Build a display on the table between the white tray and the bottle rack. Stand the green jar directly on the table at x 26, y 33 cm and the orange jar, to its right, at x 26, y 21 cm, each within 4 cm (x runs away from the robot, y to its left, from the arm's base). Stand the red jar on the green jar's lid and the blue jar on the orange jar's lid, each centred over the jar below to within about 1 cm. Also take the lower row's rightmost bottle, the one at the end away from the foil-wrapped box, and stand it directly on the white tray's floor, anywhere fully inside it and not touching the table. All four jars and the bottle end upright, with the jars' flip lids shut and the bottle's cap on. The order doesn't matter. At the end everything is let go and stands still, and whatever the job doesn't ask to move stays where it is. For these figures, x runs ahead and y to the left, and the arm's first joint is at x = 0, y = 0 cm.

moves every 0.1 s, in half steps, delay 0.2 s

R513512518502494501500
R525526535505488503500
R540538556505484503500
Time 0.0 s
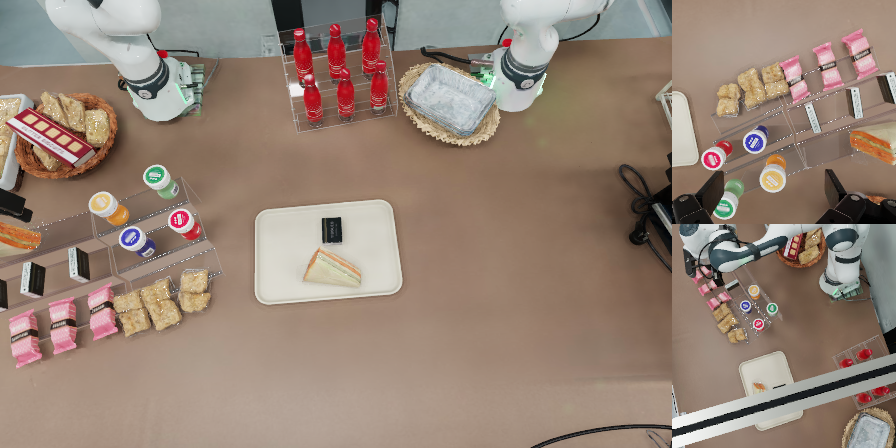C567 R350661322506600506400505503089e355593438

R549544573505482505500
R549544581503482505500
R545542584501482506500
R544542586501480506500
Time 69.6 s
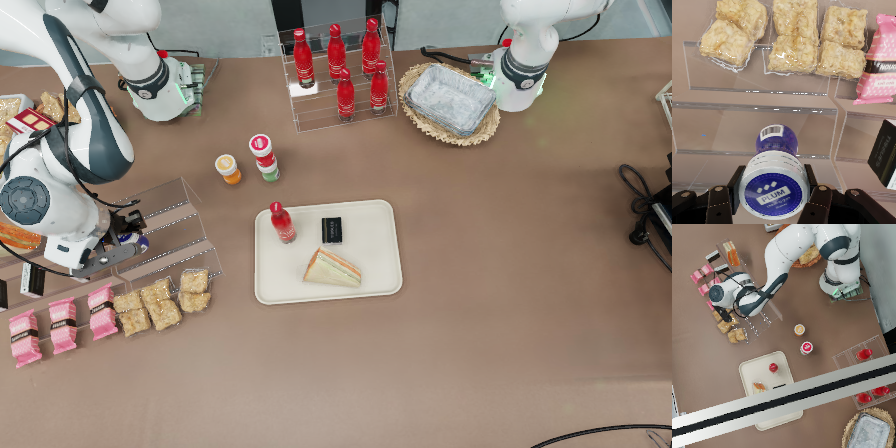C567 R369719337488597522410499455055e359597427

R502488500
R503492497
R501496498
hold
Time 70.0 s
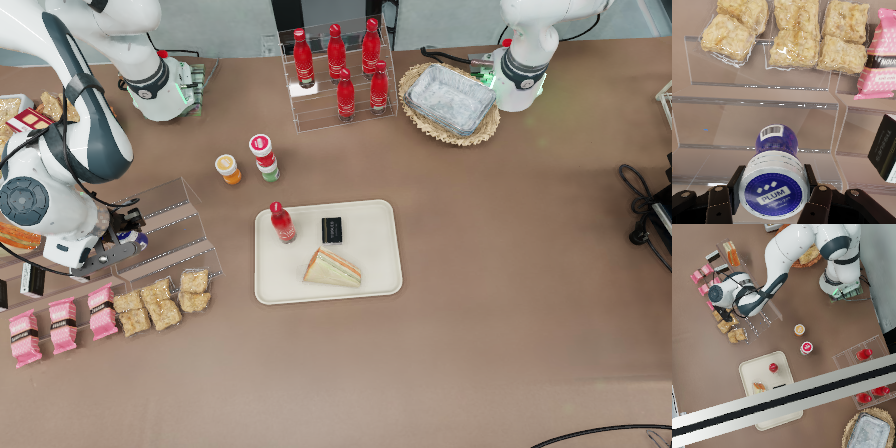C567 R369718337487596523410499455055e359597427

hold
hold
hold
hold
hold
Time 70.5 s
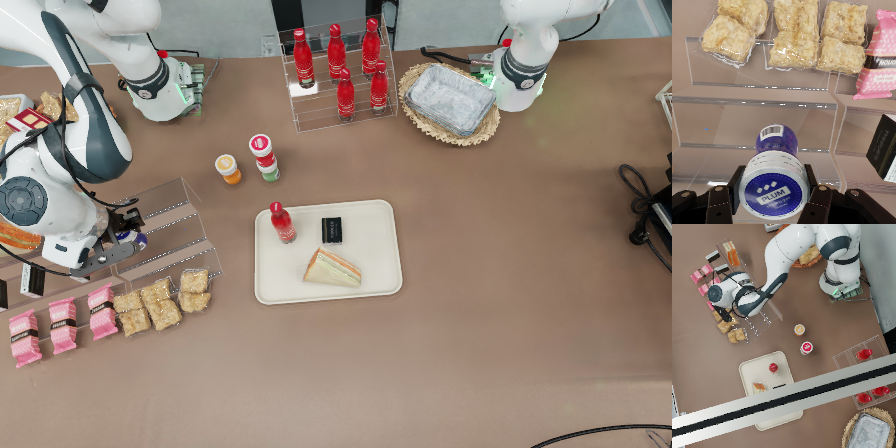C567 R369717337487596523411499455055e359597427

hold
hold
R502476501
R503452505
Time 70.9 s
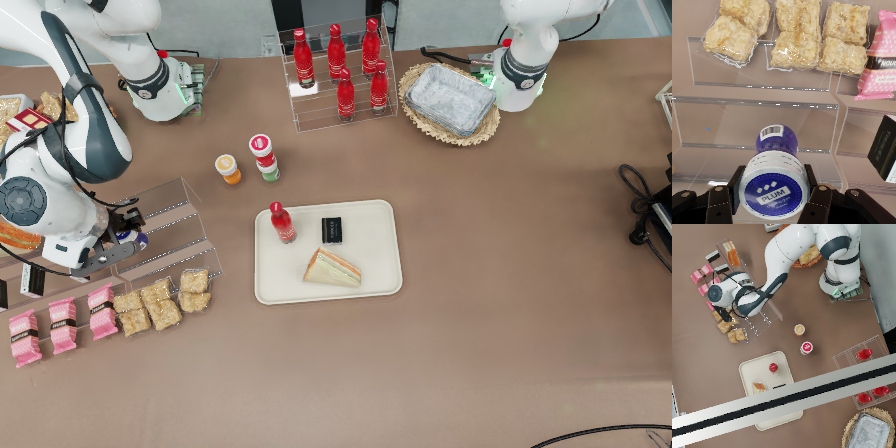C567 R369717337488596524411500455055e359597427

R516416523
R528388540
R541396560
R549414573
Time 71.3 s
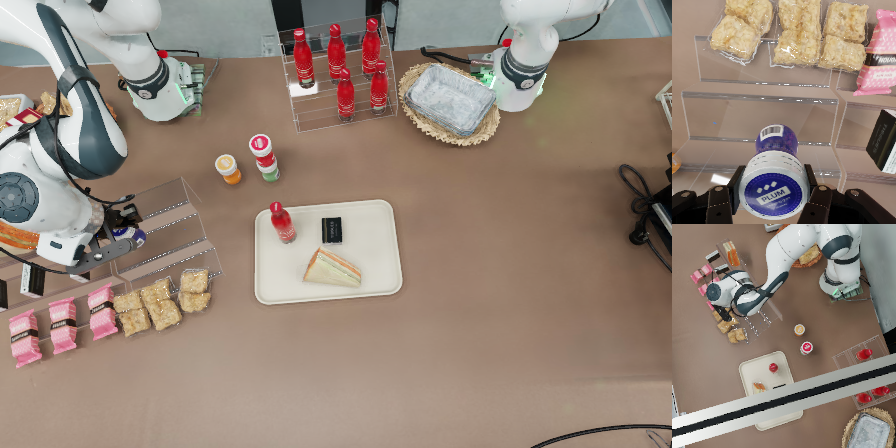C567 R371709339489596525410501456055e359595431

R551438580
R533470566
R532486570497504503490
R535496576497506503490
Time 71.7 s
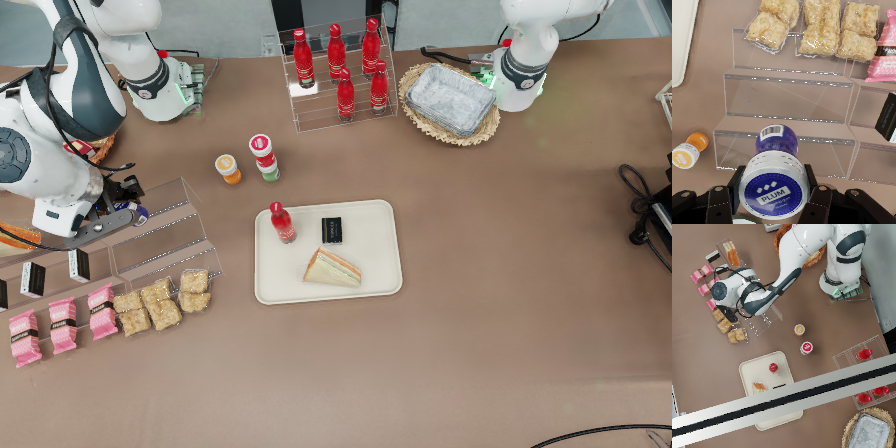C567 R379697348489596524412502453055e360592442

R544498586497506505490
R534498570497506505490
R535500574497506505490
R536504578497506505490
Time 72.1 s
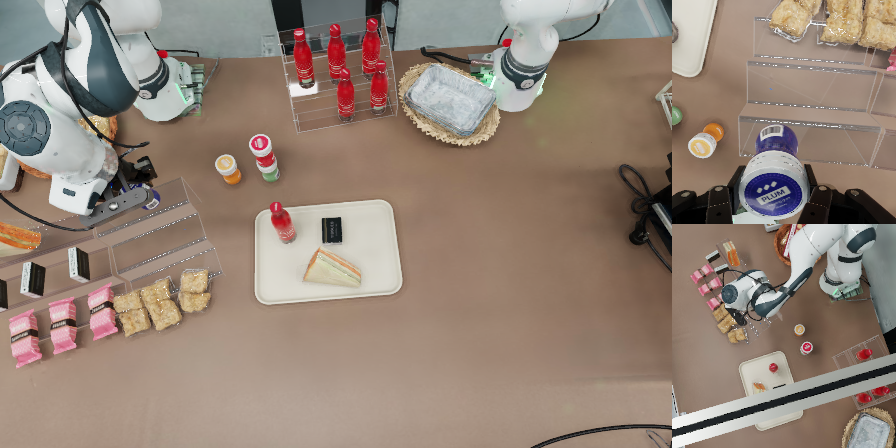C567 R385696357490596525412502453055e361591449

R542508587495506505490
R532508570495506505490
R532510570495506505490
R534514572495506503490
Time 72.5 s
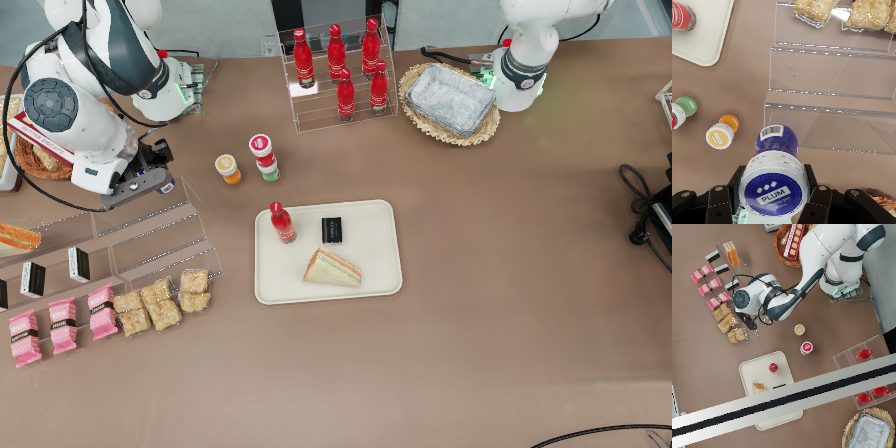C567 R392696367489596526412503453055e361590456

R540520579495506503490
R530518563493506504490
R530524563491506504490
R532532562491506504490
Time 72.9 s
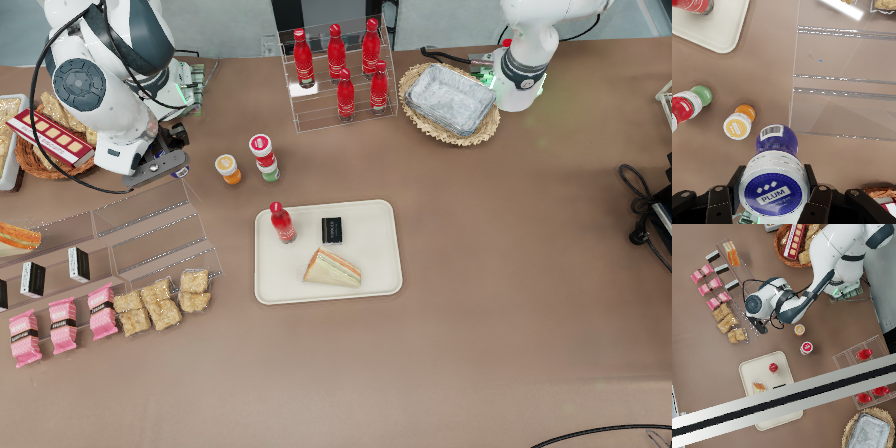C567 R398697378489596527412503453055e361590462

R539538569491506504490
R529534553491506504490
R526544549490506502490
R526552547490506502490
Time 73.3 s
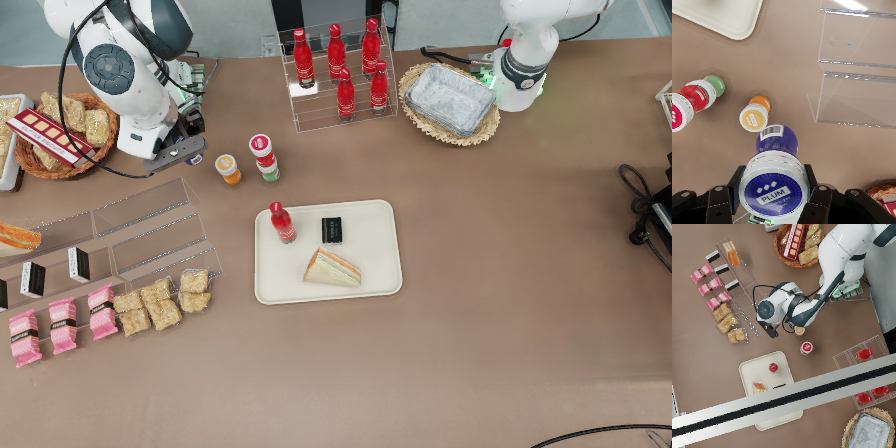C567 R404701387489595527412503453055e361590467

R530564554490506502490
R521552542490506502490
R516564533490506502490
R510568522490506502490
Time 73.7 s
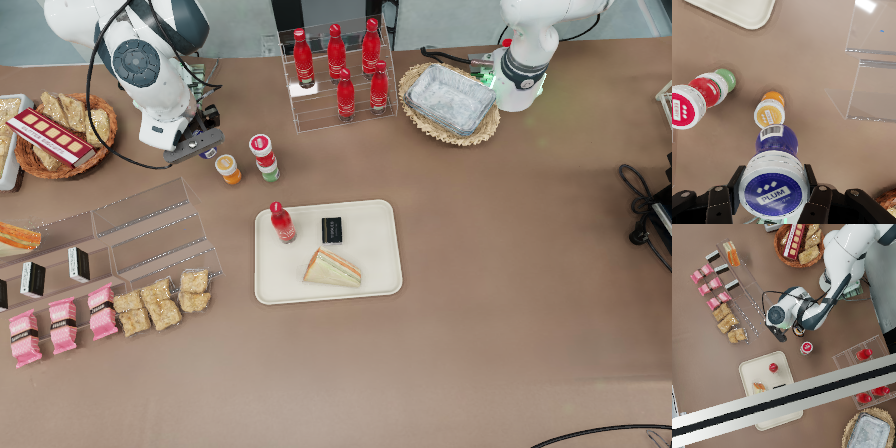C567 R409708395489596527412503453055e361590469

R509574518490506502490
R508562515493506504490
R506560509495506503490
R505554503495506503490
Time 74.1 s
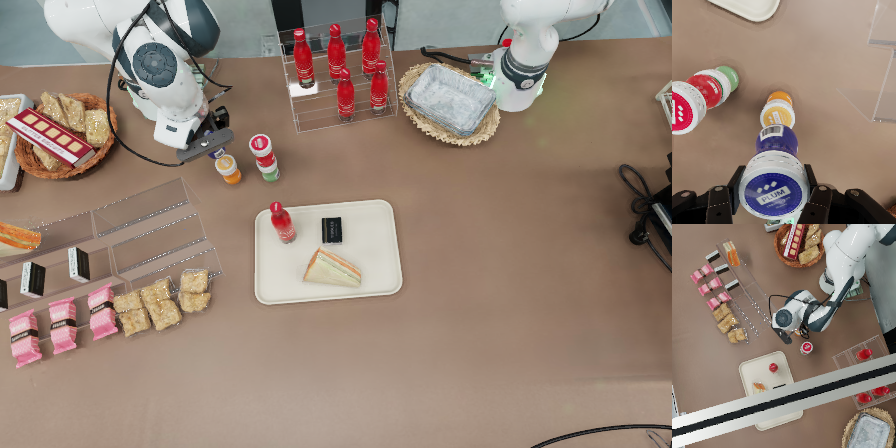C567 R411716399489596526412502453055e362590469

R504552499494506501490
R503548497494506501490
R503542497494504501490
R504532499495504503490
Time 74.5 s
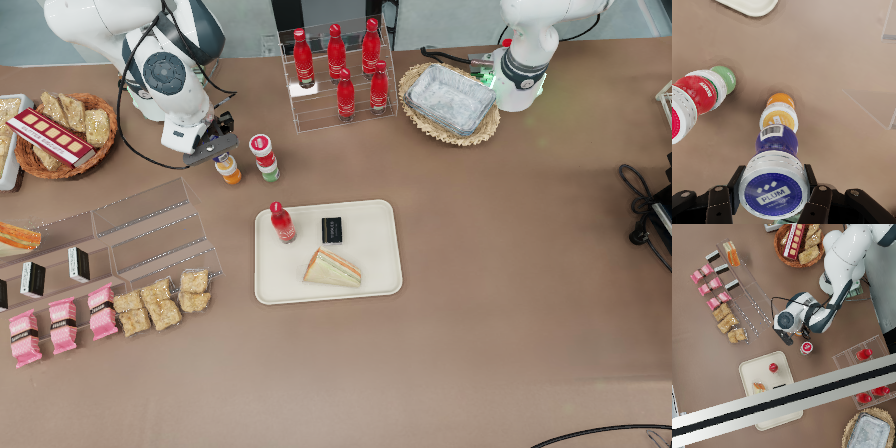C567 R411722399489596525411502454055e363590466

R502530500495504503490
R501530498495504503490
R501532496495504503490
R499532496495504503490
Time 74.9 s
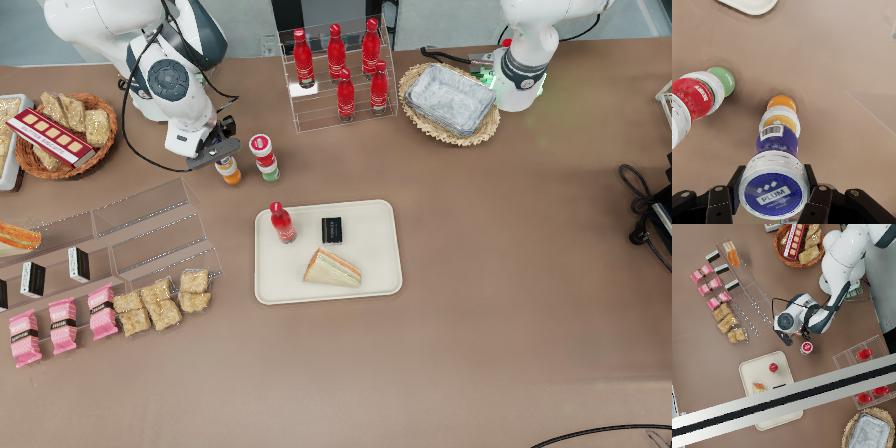C567 R412725399489596526411502454055e364590463

R499528496493504504490
R497522497493504504490
R497516497493504504490
R497514497493504504490
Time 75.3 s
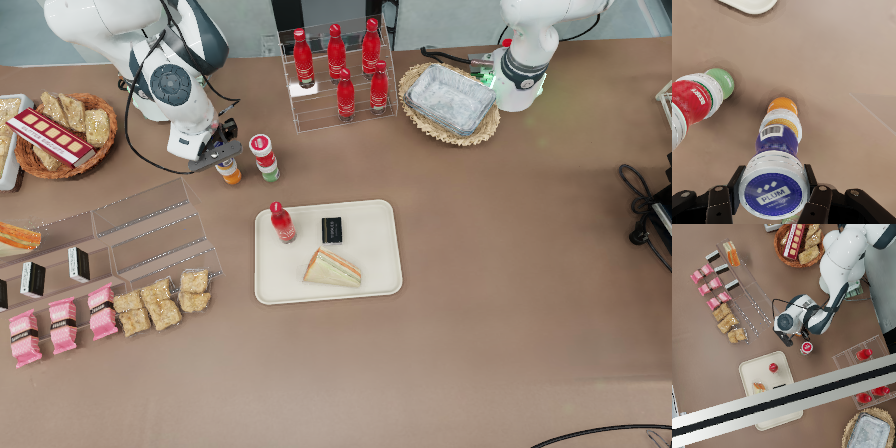C567 R412727399489596526411503454055e364590461

R497512495493504504490
R497512495493504504490
R495510497495502503490
R493508498
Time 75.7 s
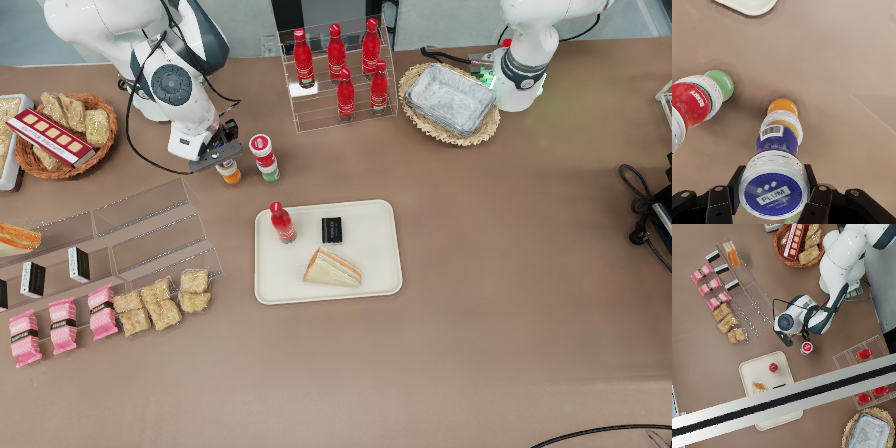C567 R412728399490596525411502455055e364590461

R493504496
R495502495
R497500495
R499500496
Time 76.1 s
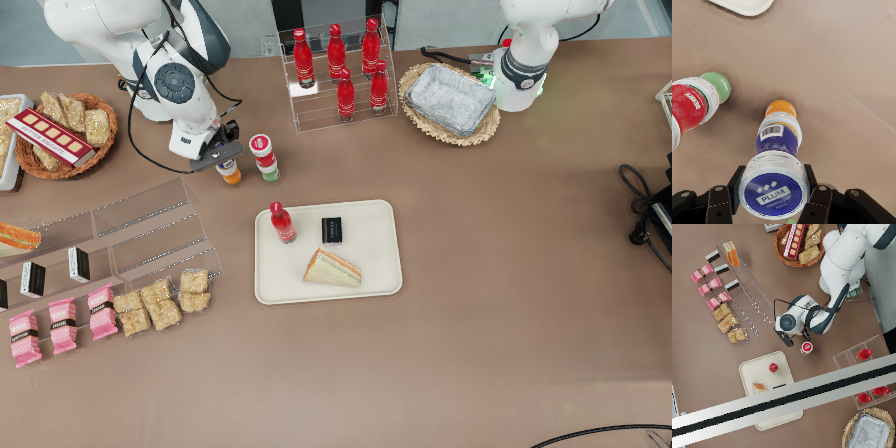C567 R412729399489597524410500456055e365590461

hold
hold
hold
R502498500500500500534
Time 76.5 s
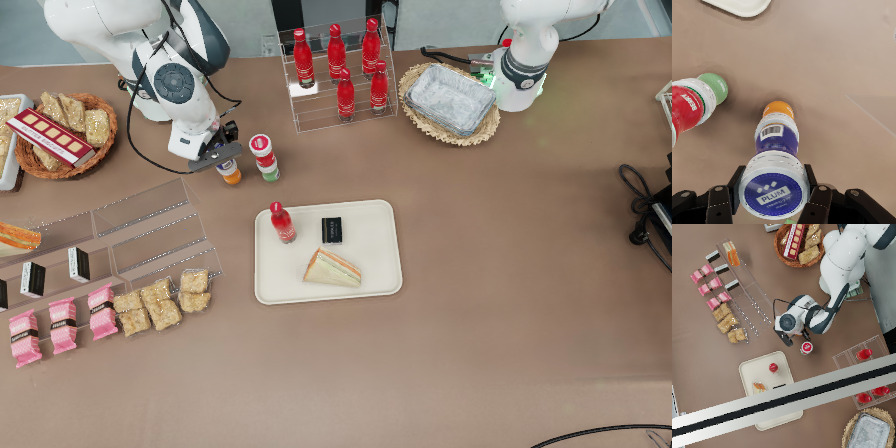C567 R411729399488597523410500456055e365590461

R502498500500500500534
R502498500500500500534
R502498500500500500526
R502476500500500500517
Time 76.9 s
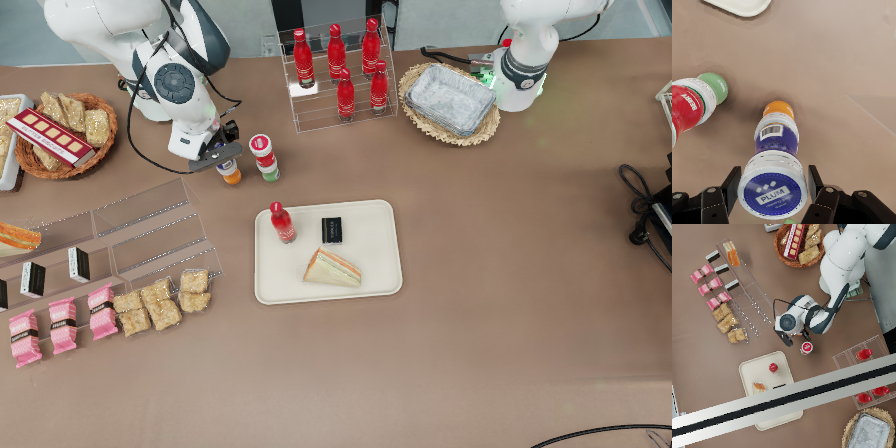C567 R411729399488597523410500456072e365590461

R502454500500500500508
R500416498
R496384499
R495370489
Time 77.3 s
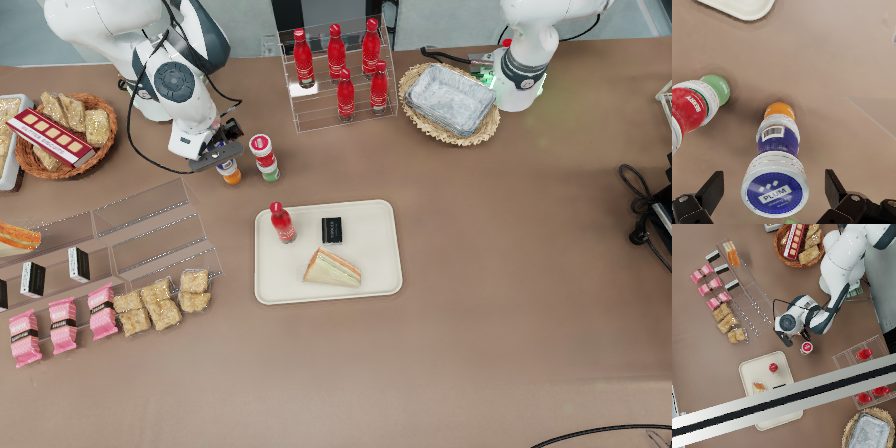C567 R412726398488597523410500455089e364590464

R493368481
R492386477
R492406475
R493430479
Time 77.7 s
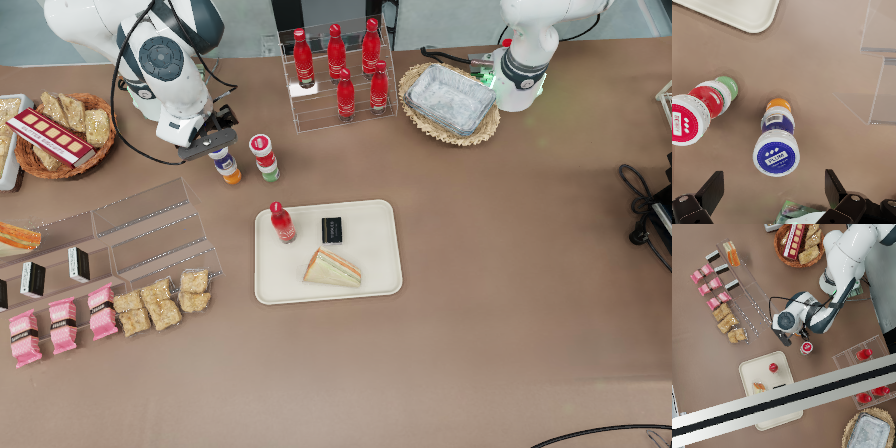C567 R413708395488597522410499457089e362591470

R492448485506496499500
R492466494506496499500
R494480501506496499500
R493486506506494499500
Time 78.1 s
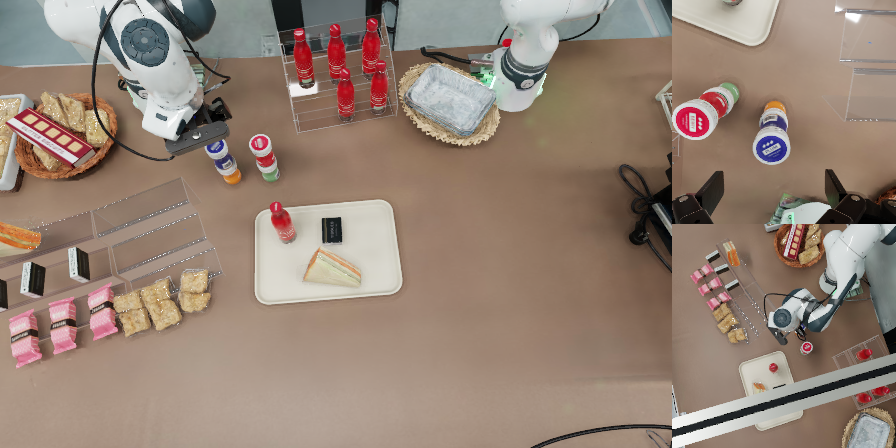C567 R413700391488597521409498458089e361591472

R494490508506494499500
R494490508506494499500
R494490508506496499500
R495490505506496499500
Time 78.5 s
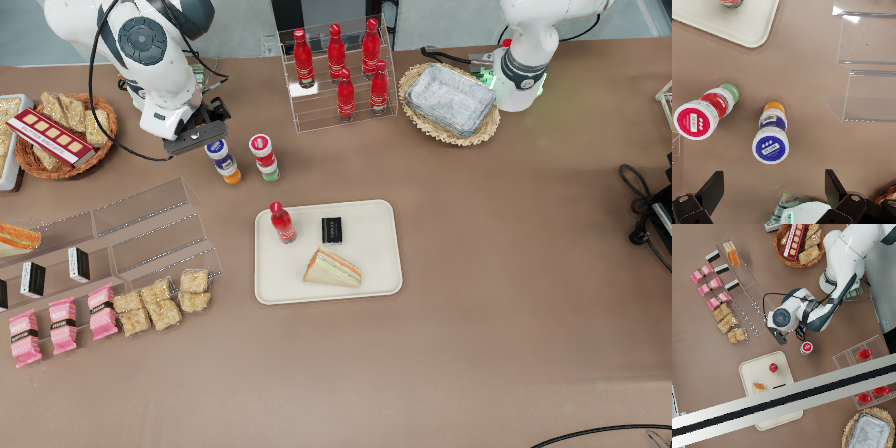C567 R412700391488597521410498457089e361591472

R499494504
R503496503
R505500503
R505500503
